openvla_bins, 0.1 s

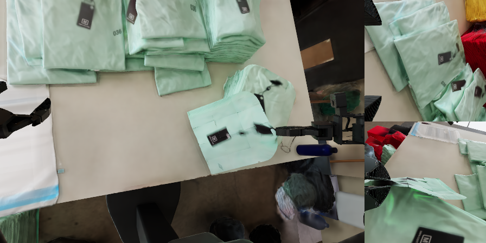R 375 38 668, -91 6 40, 39 -17 91, 9. L -444 -89 506, 7 -67 74, 90 37 24, 105. Camera 758, 34 -15 -93

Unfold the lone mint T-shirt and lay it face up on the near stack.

136 126 134 132 134 127 0 128 128 128 128 128 128 255
